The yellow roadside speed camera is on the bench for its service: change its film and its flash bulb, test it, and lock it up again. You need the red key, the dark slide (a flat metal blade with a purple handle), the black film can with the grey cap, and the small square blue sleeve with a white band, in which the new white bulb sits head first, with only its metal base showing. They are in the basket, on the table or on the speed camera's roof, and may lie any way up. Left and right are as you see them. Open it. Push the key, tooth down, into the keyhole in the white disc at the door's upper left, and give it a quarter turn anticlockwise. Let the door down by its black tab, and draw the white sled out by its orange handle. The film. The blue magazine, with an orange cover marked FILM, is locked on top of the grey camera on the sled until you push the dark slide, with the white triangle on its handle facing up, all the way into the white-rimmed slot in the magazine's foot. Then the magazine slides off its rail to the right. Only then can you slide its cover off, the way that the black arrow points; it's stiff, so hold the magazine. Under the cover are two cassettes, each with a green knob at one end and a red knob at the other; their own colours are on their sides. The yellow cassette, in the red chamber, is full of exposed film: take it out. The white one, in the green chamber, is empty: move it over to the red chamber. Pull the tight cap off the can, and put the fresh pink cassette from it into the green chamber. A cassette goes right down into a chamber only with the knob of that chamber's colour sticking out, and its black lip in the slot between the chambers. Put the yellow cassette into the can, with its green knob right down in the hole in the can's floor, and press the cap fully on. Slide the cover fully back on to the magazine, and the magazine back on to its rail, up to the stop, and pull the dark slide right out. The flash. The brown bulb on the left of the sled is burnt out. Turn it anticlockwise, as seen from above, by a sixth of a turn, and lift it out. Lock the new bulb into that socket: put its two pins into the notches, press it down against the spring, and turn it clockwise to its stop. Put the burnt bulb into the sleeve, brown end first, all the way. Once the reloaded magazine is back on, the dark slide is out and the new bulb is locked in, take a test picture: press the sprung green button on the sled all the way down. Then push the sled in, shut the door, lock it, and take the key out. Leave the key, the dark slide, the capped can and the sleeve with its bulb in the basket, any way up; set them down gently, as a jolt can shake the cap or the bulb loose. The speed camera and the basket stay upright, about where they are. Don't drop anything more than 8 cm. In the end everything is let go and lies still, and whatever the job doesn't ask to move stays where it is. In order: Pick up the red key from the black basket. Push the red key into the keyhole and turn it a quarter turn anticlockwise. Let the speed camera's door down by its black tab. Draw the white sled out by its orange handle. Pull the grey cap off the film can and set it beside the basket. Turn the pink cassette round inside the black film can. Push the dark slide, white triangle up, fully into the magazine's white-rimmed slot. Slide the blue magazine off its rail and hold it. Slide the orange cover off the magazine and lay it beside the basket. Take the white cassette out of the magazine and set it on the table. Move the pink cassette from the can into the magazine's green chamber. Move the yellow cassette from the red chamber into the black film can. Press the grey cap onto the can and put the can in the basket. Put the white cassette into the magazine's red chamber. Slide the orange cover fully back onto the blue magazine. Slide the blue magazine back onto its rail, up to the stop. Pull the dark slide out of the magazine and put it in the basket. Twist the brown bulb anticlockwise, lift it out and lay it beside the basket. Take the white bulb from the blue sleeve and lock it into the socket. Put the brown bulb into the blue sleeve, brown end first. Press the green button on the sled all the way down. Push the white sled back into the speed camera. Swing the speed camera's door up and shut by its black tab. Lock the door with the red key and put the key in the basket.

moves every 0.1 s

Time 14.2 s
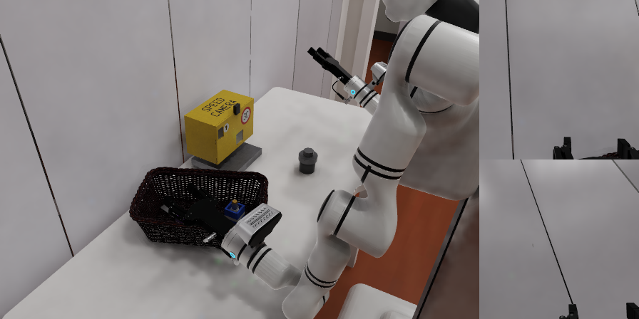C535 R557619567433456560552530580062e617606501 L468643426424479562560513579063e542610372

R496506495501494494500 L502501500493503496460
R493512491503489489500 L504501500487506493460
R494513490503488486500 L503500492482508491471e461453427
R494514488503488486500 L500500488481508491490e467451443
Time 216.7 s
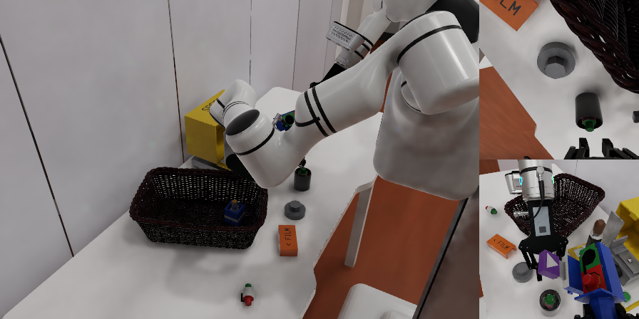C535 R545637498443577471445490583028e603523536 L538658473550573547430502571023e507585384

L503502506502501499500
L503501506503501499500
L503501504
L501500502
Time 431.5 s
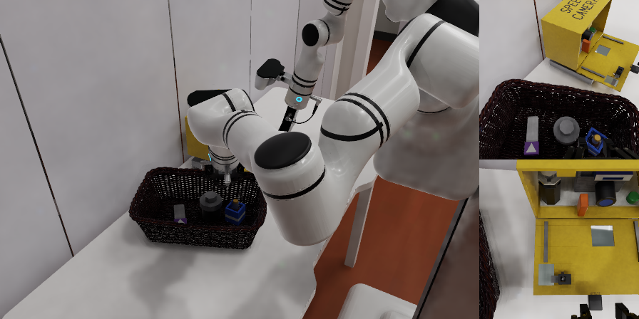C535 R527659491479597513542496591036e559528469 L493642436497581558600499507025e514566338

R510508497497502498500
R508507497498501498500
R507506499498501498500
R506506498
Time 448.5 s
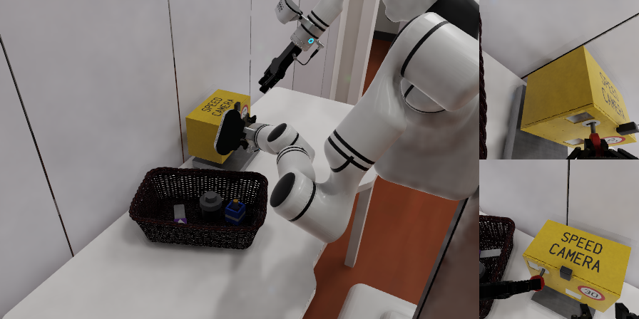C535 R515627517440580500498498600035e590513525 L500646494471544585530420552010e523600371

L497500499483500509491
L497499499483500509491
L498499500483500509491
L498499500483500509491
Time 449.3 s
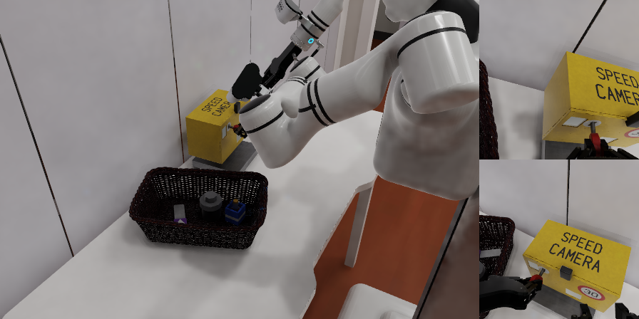C535 R515627517440580500498498600035e590513525 L499646493457572555545464582010e512585401

L499498501483500509492
L499498501483500509492
L499498501483500509492
L499498501484500509492
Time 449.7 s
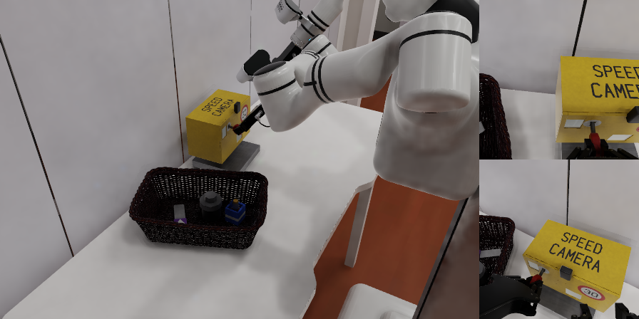C535 R515627517440580500498498600035e590513525 L499647493448578536547491588010e517578416

L499498501484500509492e523477537
L500498501493501504492e508483518
L501498501502501499492
L500498501504500498492
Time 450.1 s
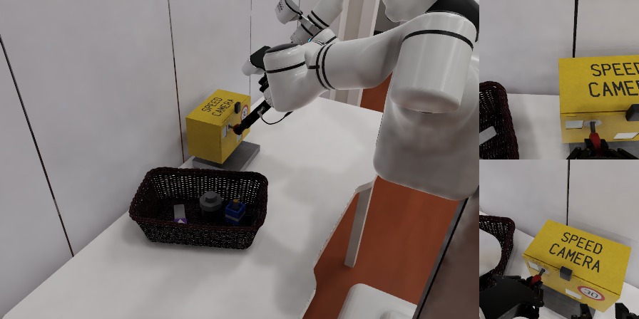C535 R515627517440580500498498600035e590513525 L499646493445578529548500588010e520574423

hold
hold
hold
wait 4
L502500500
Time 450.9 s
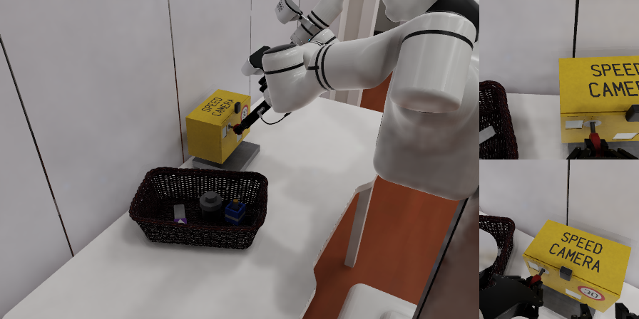C535 R515627517440580500498498600035e590513525 L499646493445578530548500588010e520574422

L504500499
L505500498
L507501497
L510502496e500494503
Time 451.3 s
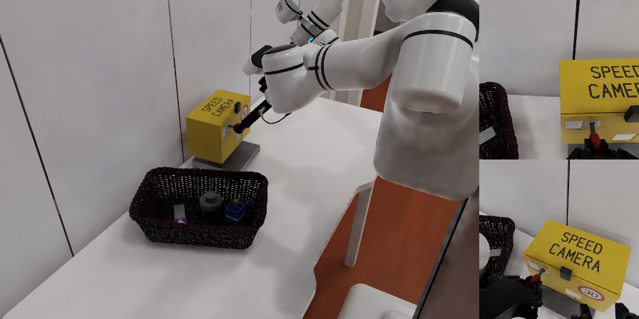C535 R515627517440580500498498600035e590513525 L500645492444577531547499588010e520574422

L500500500500500500492
L500500500
hold
L502501499
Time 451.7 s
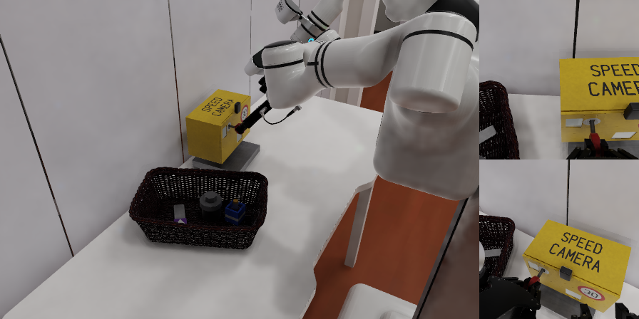C535 R515627517440580500498498600035e590513525 L500645492444577531547499588010e519572423

hold
L501503500496500500491
L500505501493500501491
L504504499495500500491
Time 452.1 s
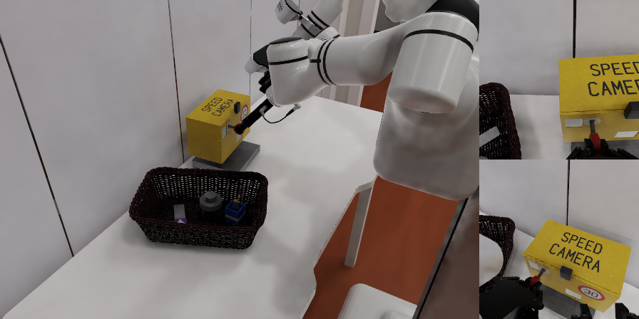C535 R515627517440580500498498600035e590513525 L500646492443578527547504588010e521572425

L500500500500500500491
L500500500
hold
hold
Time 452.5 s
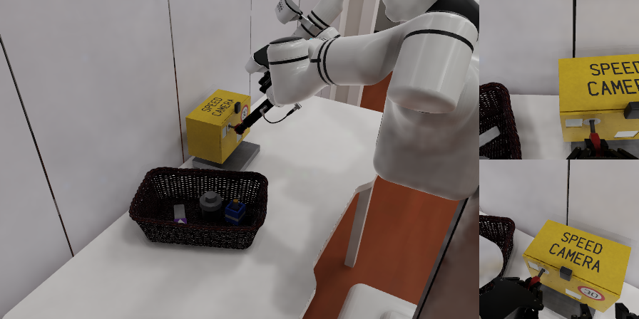C535 R515627517440580500498498600035e590513525 L500646492443578527547504588010e521572425

L498502501504500497492
L497503503509501495492
L500502501507501496492
L504502499
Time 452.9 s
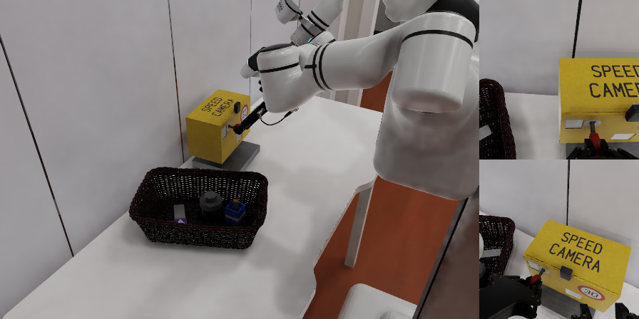C535 R515627517440580500498498600035e590513525 L499646493446577534548495588010e517573420

L505502498
L507502498e501494504
L509502497e501493505
L507501498
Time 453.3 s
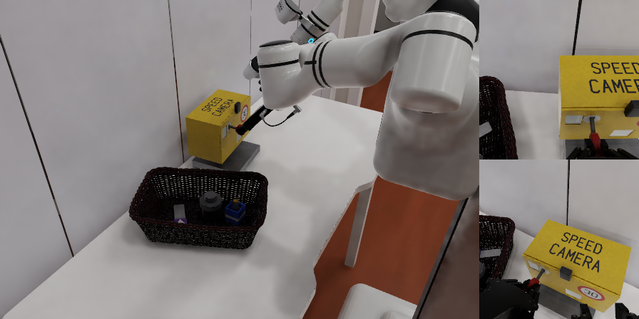C535 R515627517440580500498498600035e590513525 L501646492446577534548495588010e517572421

L507501498
L508501497
L507501498
L504501499
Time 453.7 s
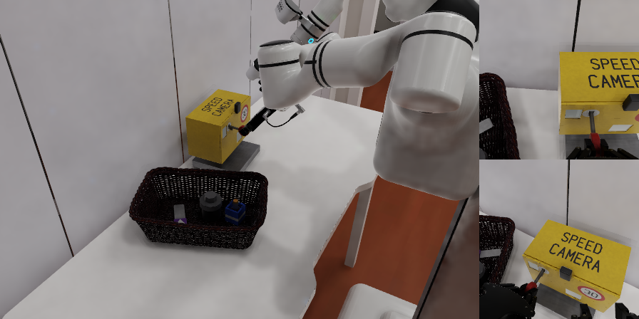C535 R515627517440580500498498600035e590513525 L503646491447577534548495588010e517571421

L503501500
L502501500
L502501500
L502501500
L502501500
L502501500
L502501500
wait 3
L507499487499500498492
L512498474497501497492
L499497464496501496492
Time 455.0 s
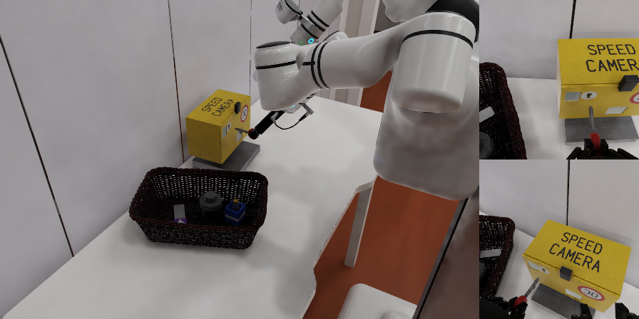C535 R515627517440580500498498600035e590513525 L509646485452581535551494586010e515571418

L484496460496500497492
L479496458495500497491
L484498473497499499491
L480499476498499499491
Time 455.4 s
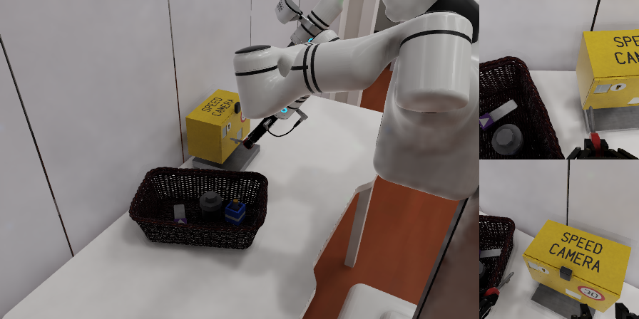C535 R515627517440580500498498600035e590513525 L506645474457584532553495584010e506569407

L478501470497502497491
L471501462496501497491
L467502466496501498491
L464504471497501499491
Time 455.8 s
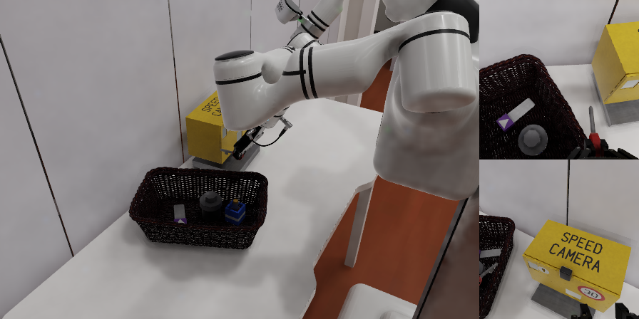C535 R515627517440580500498498600035e590513525 L498646463463588531559495581010e500566393

L462505473498501499491
L462508475497502499491
L460510477498502499491
L460511479498502499491
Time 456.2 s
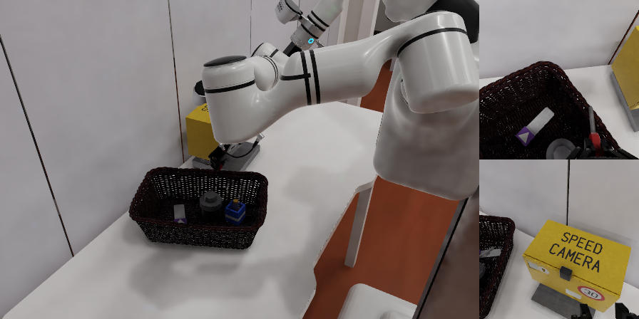C535 R515627517440580500498498600035e590513525 L487649457467589532564495577010e498562381

L461515480497503500491
L464518484497504500491
L466520485497504499491
L478512488
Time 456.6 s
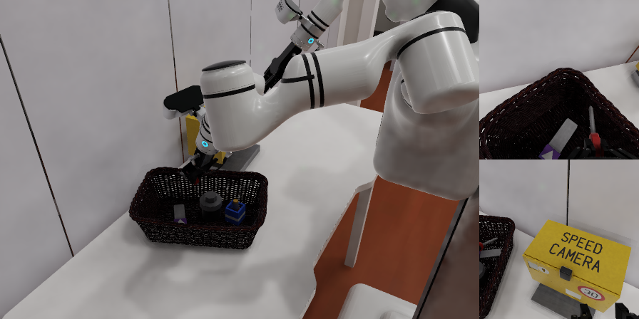C535 R515627517440580500498498600035e590513525 L473656452471590532570497571010e498562376

L481515490498502500491
L477523492497506500491
L474526490497505500491
L485517494498503499491
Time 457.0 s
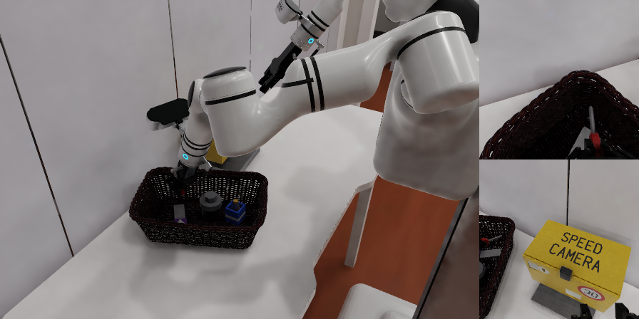C535 R515627517440580500498498600035e590513525 L465664450474591532576499565010e498565377

L492516494499501499491
L493518495499501500491
L493519493498501500491
L495515494
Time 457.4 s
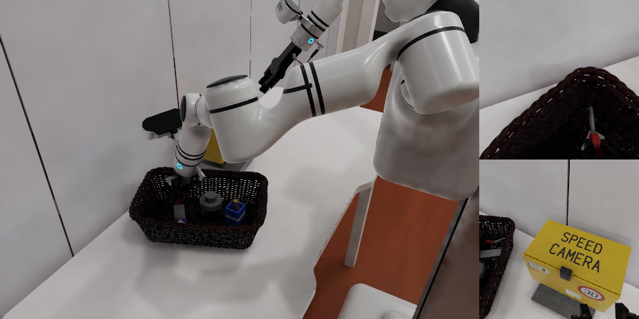C535 R515627517440580500498498600035e590513525 L462669450475591533578499563010e499568378

L496512495498500500491
L496510494
L497509494
L497509494
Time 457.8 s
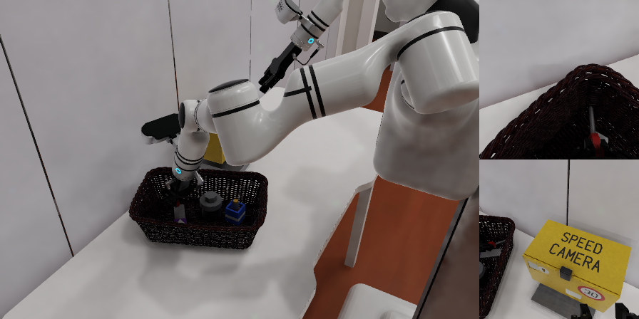C535 R515627517440580500498498600035e590513525 L461673451475591533579500562010e500571380

L498509493
L498509493
L498507493
L498505493498499500517
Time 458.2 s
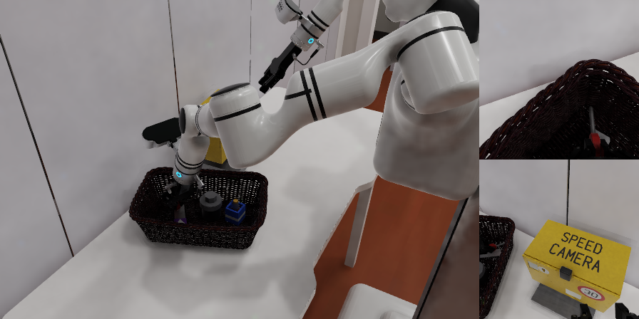C535 R515627517440580500498498600035e590513525 L462675451475591533578499562011e500572381

L498503493498500500517
L497502493499500500514
L497501493
L496501492
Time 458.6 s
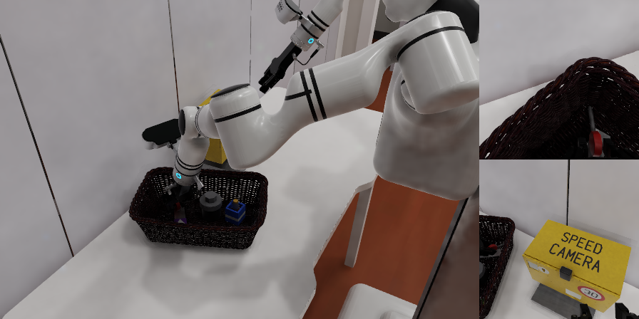C535 R515627517440580500498498600035e590513525 L462675450475591532579499562025e501572380

L497501494
L498501497
L499500498
hold
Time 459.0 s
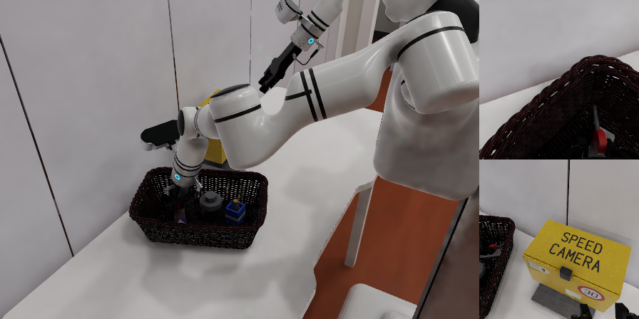C535 R515627517440580500498498600035e590513525 L461675449475591532578500562026e500572380

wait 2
L504489494
L509478489
L507464484
L506455482
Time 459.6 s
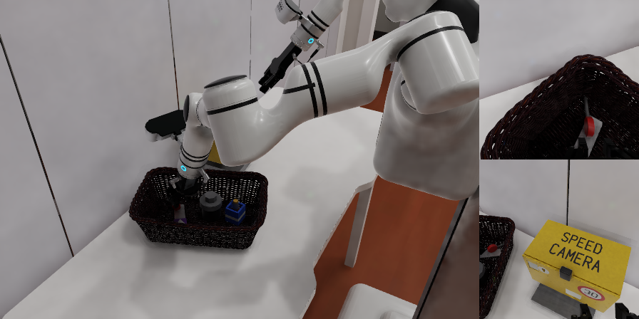C535 R515627517440580500498498600035e590513525 L466665445476592532579499562026e499565373

L499447489
L495444494
L495464500
L498488499
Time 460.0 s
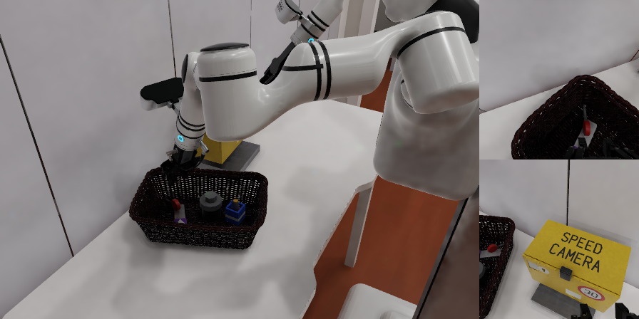C535 R515627517440580500498498600035e590513525 L465648444475591532578500562026e497553368

L501501498
hold
hold
hold
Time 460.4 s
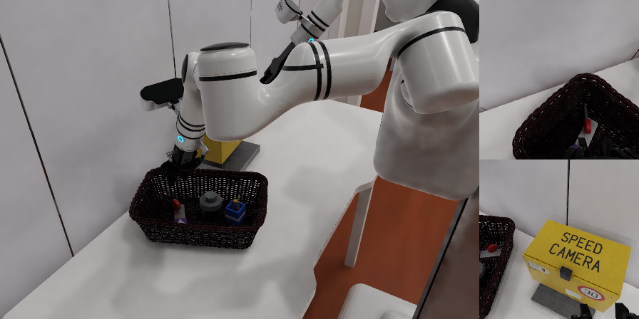C535 R515627517440580500498498600035e590513525 L465648443475591532578500562026e497553368

hold
hold
hold
hold
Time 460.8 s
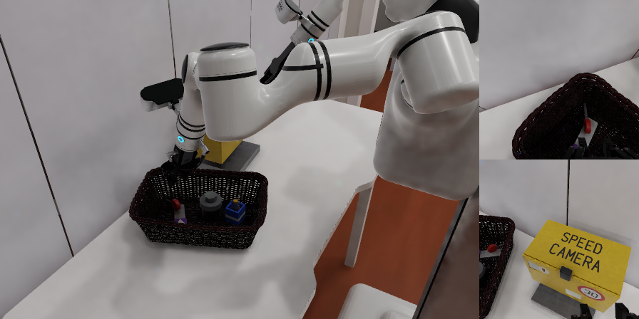C535 R515627517440580500498498600035e590513525 L465648443475592532578500562026e497553368

hold
hold
hold
hold
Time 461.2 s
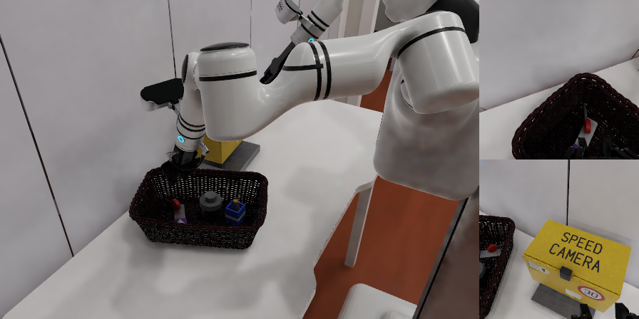C535 R515627517440580500498498600035e590513525 L466648443475591532578500562026e497553368

done
